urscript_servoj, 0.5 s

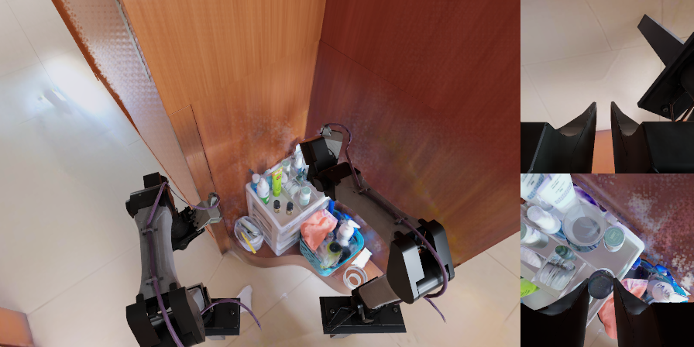R joints 25 85 65 -29 30 30, 373 -134 402, 73 -22 -64, -28 -96 0, 22. L joints 18 66 59 -82 15 80, 158 271 382, 10 -23 -97, -89 -46 2, 13. Camera -146 43 1160, 57 1 -82, -1 -100 -2
servoj([0.4338, 1.4869, 1.1413, -0.4975, 0.5302, 0.5173]) # right
rq_move(190) # right
servoj([0.3092, 1.1533, 1.0350, -1.4301, 0.2556, 1.4030]) # left
rq_move(216) # left

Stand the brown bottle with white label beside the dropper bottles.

servoj([0.6705, 1.4140, 1.1775, -0.6152, 0.5747, 0.5815]) # right
rq_move(255) # right
rq_move(219) # left
